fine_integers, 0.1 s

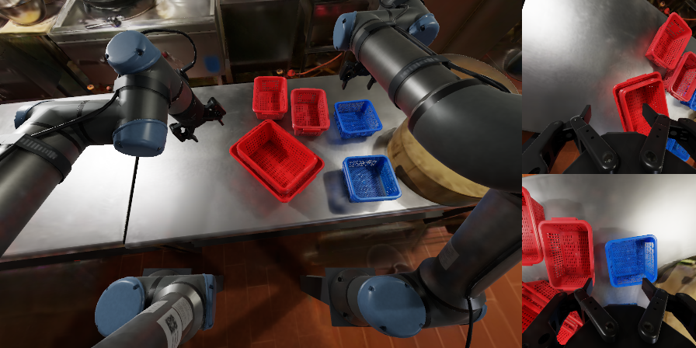R 694 -372 208, -1 0 -100, -3 -100 0, 88. L 458 144 263, 22 -16 -96, 47 -85 25, 88. Camera 70 -20 768, 43 1 -90, 0 -100 -1
69351,-37213,20774,31363,-508,-118,8760,45833,14411,26254,28210,7527,2633,8758

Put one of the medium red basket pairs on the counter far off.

69351,-37206,20772,31362,-504,-115,8760,44636,8395,22152,28045,8921,1779,8760
